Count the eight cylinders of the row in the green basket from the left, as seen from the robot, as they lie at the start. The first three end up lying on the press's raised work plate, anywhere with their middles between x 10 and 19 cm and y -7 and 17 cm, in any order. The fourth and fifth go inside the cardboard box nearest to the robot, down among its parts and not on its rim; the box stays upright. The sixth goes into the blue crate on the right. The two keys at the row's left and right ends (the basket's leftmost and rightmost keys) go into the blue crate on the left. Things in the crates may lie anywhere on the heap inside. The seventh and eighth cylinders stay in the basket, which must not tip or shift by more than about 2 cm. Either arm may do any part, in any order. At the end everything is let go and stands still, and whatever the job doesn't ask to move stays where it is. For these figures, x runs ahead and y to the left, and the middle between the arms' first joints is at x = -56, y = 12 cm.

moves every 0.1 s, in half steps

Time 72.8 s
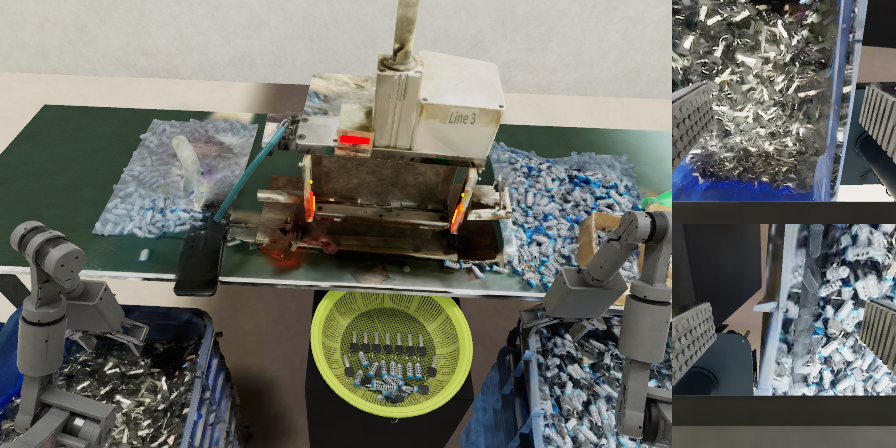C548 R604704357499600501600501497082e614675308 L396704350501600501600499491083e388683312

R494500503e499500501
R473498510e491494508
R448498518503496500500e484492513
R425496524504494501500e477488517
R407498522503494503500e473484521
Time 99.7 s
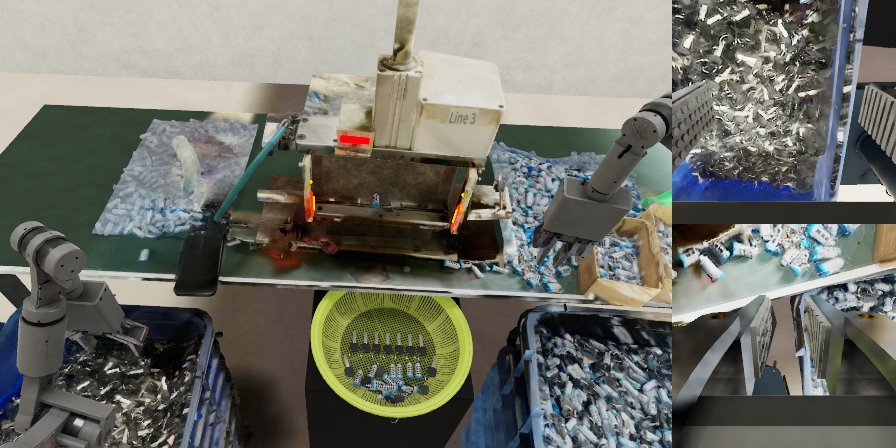C548 R600671380503599514596501471021e647607319 L396704350501600501600499491082e388683312

R497498497
hold
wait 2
R490510501e493506504
R465538501499504499500e473524518
R434572498496510496500e446544534
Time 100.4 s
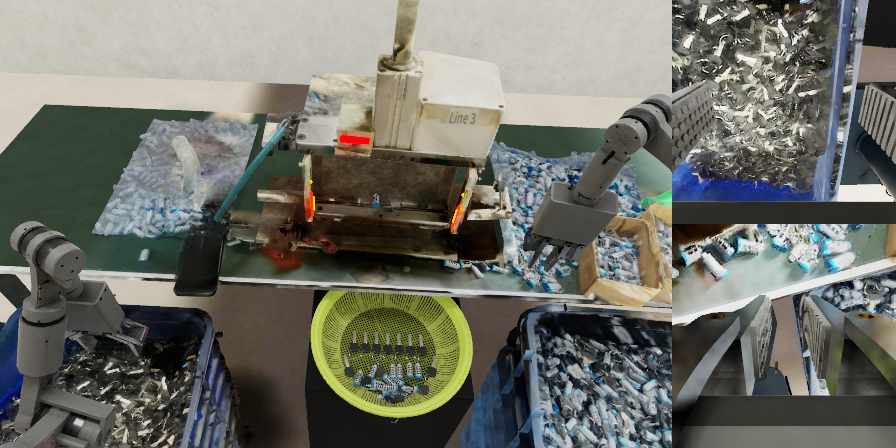C548 R595676380505599513595499468021e642610322 L396704350501600501600499491082e388683312

R401602491494512494500e419562544
R371618481497512494500e398576545
R349624467501512493500e378584539
R335624453504510493500e366584529
R325614437507508496500e357582515
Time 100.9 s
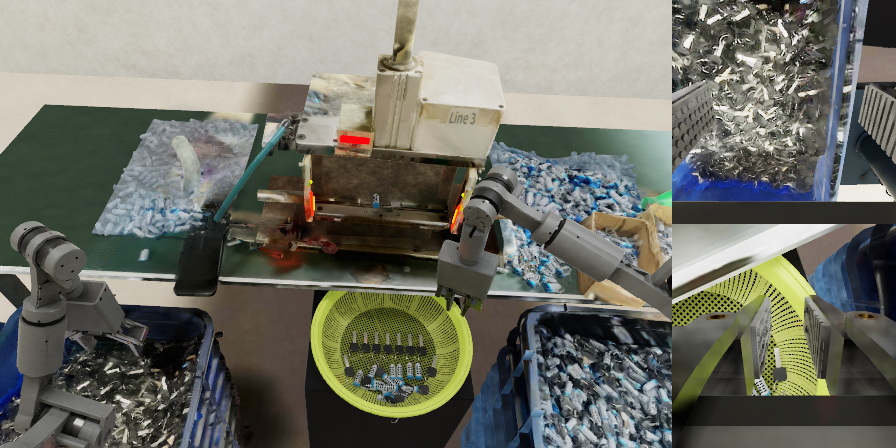C548 R558708373513598513589494454021e614630331 L396704350501600501600499491082e388683312

R329598430510506499500e361574503
R340578428510502501500e371562490
R360558428510500504500e390550483
R393540440508500503500e415534483
R436522462504500501500e449518489
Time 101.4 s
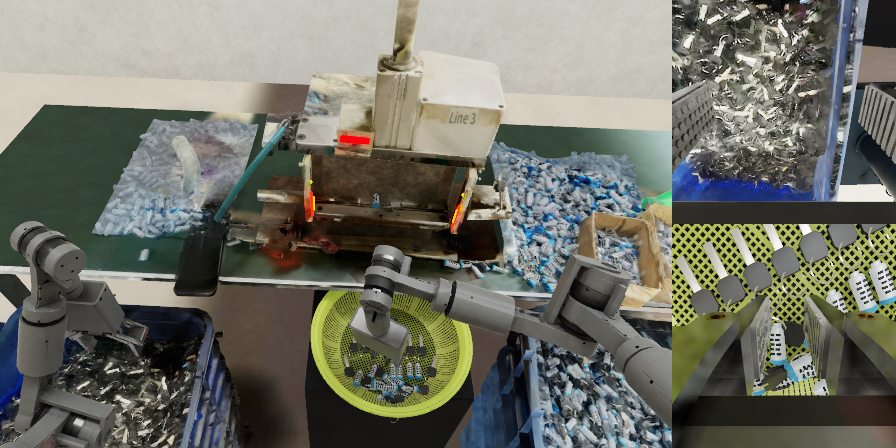C548 R523725356512597522587500451021e586644329 L396704350501600501600499491082e388683312

R473506484e483508494
R494500497
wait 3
R500502500
R500506500500498500500
R500506500
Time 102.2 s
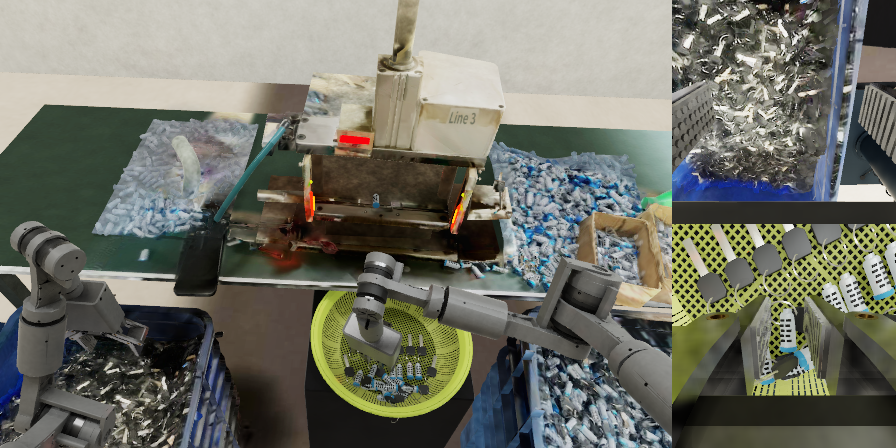C548 R521725355512597522587500452021e583645329 L396704350501600501600499491082e388683312

R500506500500498500500
R500506500
R499506499500498500500
R499504499
R500504500500498500500
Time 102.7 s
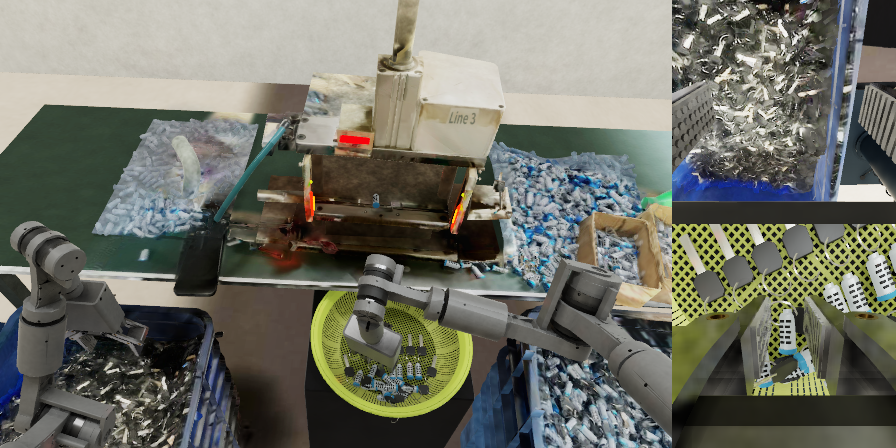C548 R521727355511597522588501453021e584645328 L396704350501600501600499491082e388683312

R500506500
R500506500500498500500
R500506500
R500504500500498500500
R499504499
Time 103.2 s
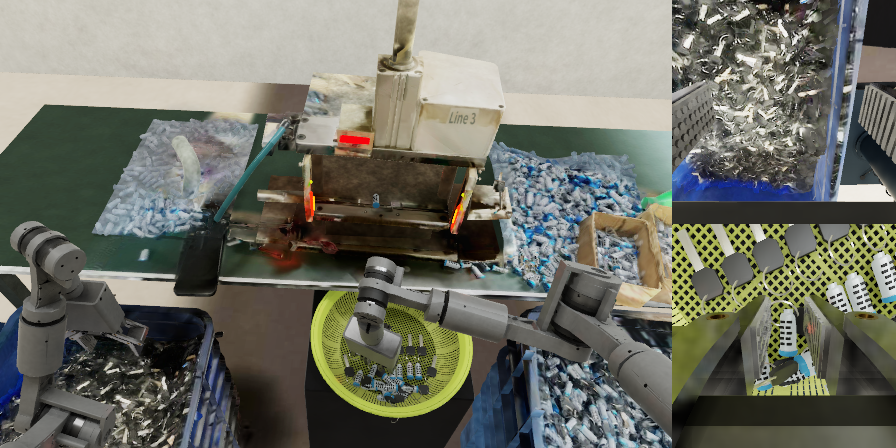C548 R521728356511597523589501454021e584646328 L396704350501600501600499491082e388683312

R499504499
hold
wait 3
R501510501
R500518503
R500512500
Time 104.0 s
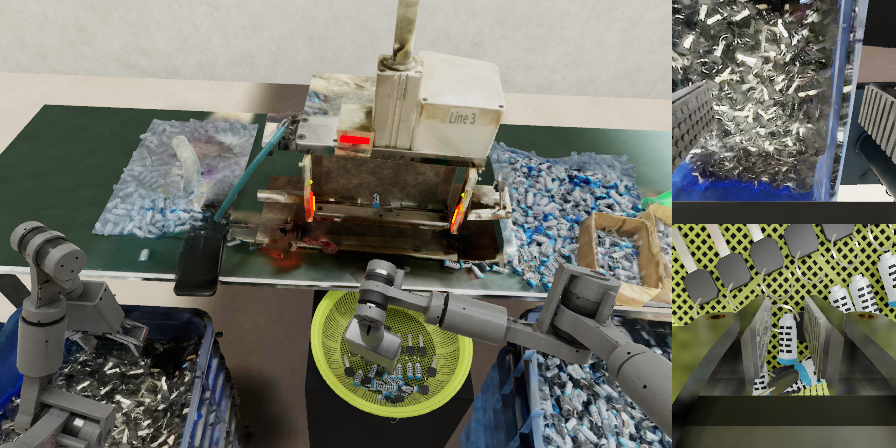C548 R521730356511597523589501454021e584647328 L396704350501600501600499491082e388683312

R500508500
R500508500
R500504500500498500495
R500502500500498500495
R500500500500500500495
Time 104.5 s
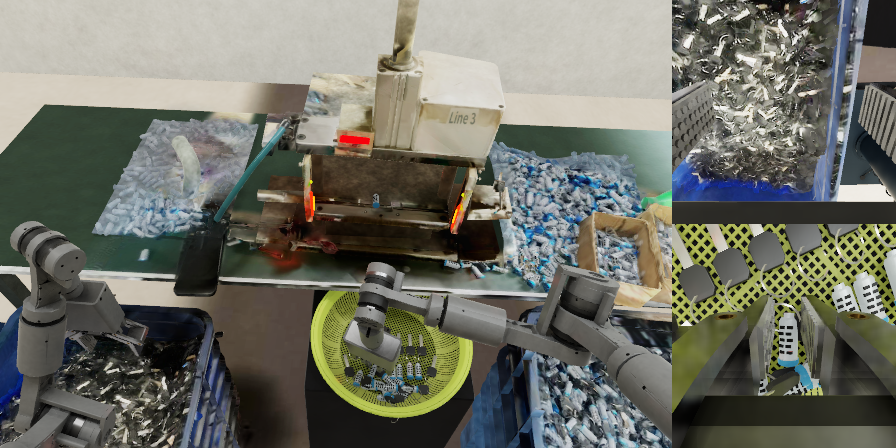C548 R521732356511597523589501455016e584648328 L396704350501600501600499491082e388683312

R501500499500500500493
R500500500500500500495
R500500500500500500495
R500500500500500500495
R500500500500500500495
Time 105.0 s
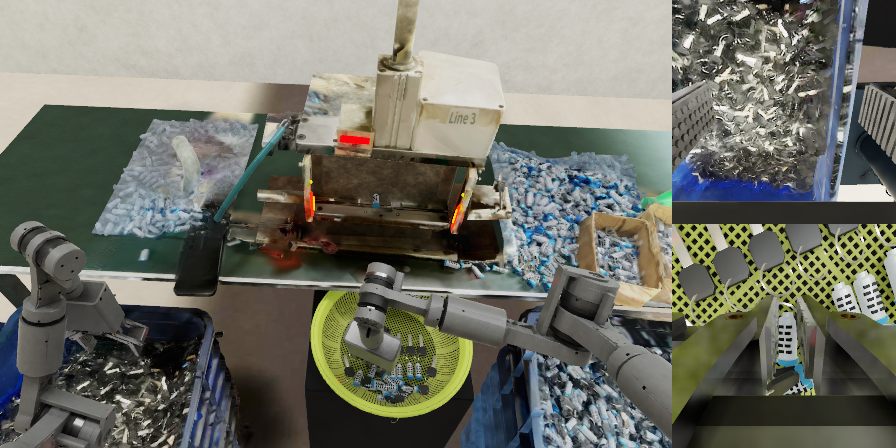C548 R521732356511597523589501455011e584648328 L396704350501600501600499491082e388683312

R500500500500500500495
R500488500500500500507
R500476500
R500474500
R499472501
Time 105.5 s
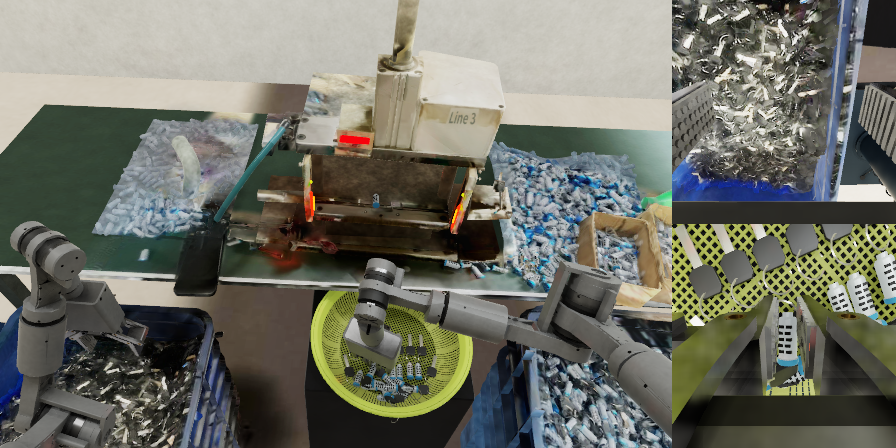C548 R521728356511597523590500456011e584646328 L396704350501600501600499491082e388683312

R500472500
R500476500
R499488501
hold
hold
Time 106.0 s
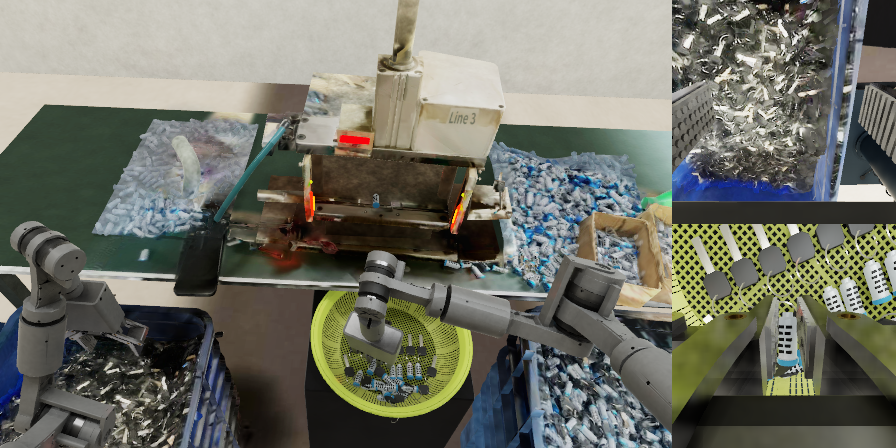C548 R521724356511597523590501456011e584644329 L396704350501600501600499491082e388683312

hold
R496480530510494499500e499488504
R483420602534480494500e489452517
R467336671562468489500e477412525
R453264696579460483500e472386525
R444226674581462479500e472378517
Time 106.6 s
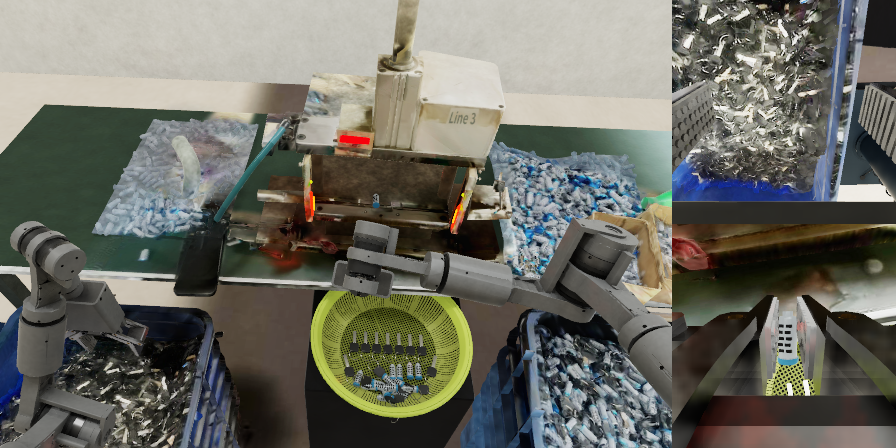C548 R514692387509578562597506478011e580628334 L396704350501600501600499491082e388683312

R450242626569472479500e475394508
R466322568545482486500e484430501
R487430521517494497500e497472500
R500490503
hold
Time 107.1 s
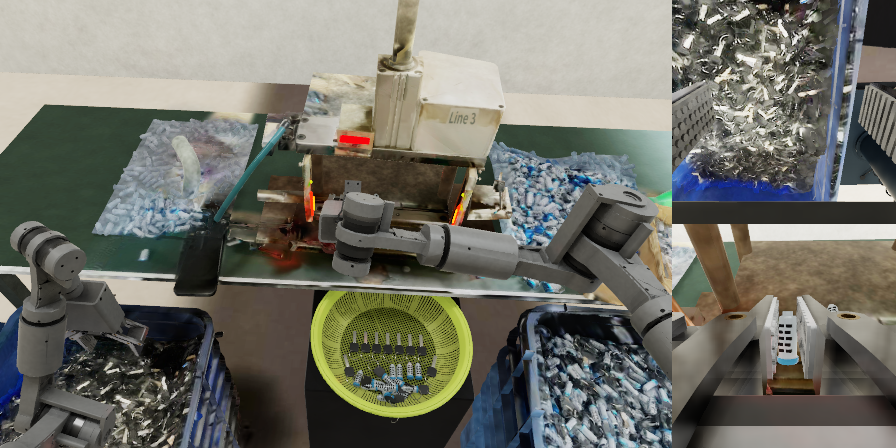C548 R506653405504550586600501495011e576612335 L396704350501600501600499491082e388683312

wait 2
R500506511
R500514520
R503516523
R503516523
R503516523
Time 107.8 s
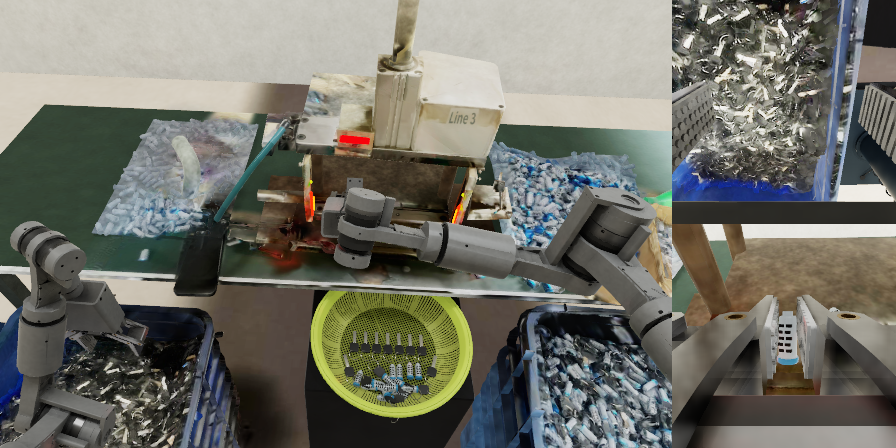C548 R508656410504551586600502494011e577614335 L396704350501600501600499491082e388683312

R501510513
R501510513
R500514520
R503516523
R503516523
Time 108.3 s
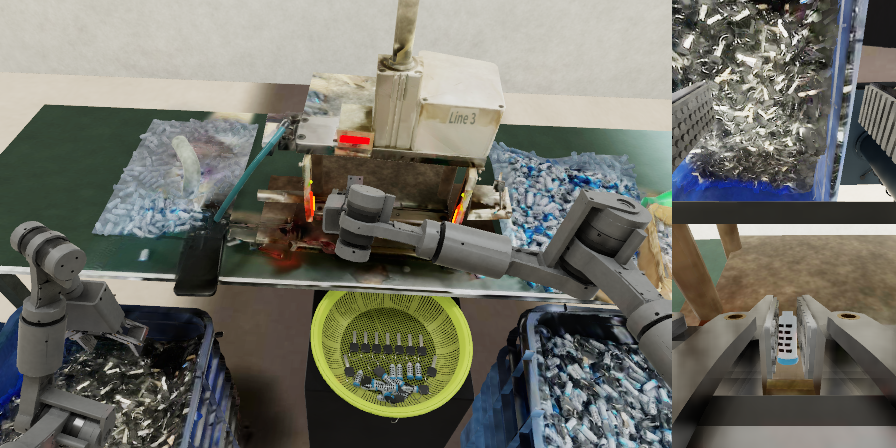C548 R508660416505550586600502494011e577616335 L396704350501600501600499491082e388683312

R503516523
R501510513
R501506507
R500506508
R500504506500500497514
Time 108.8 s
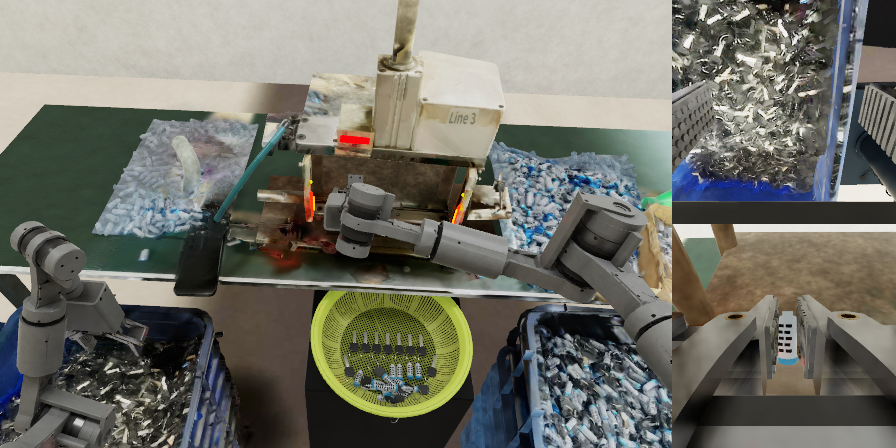C548 R509663419505551586600501494012e576617334 L396704350501600501600499491082e388683312

R500502500500500497513
R499500499500500500510
hold
hold
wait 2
R499494490
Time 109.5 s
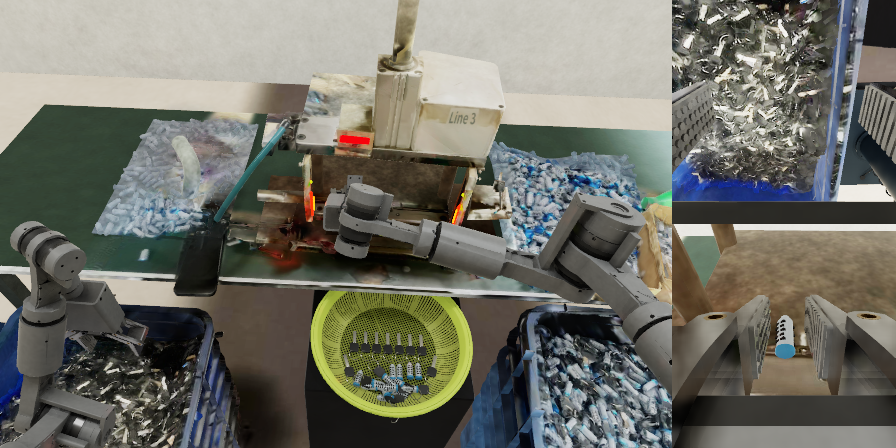C548 R509663419505551586600500494022e576617334 L396704350501600501600499491082e388683312

R500486480
R499484479
R494484477
R497484477
R499488482
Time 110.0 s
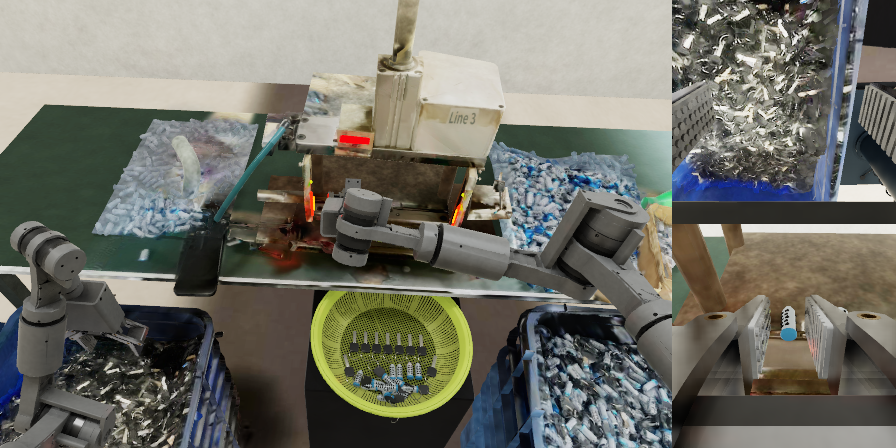C548 R507660413505551586600500494022e576615334 L396704350501600501600499491082e388683312

R499486482
R499484479
R499484479
R497484477
R497484477
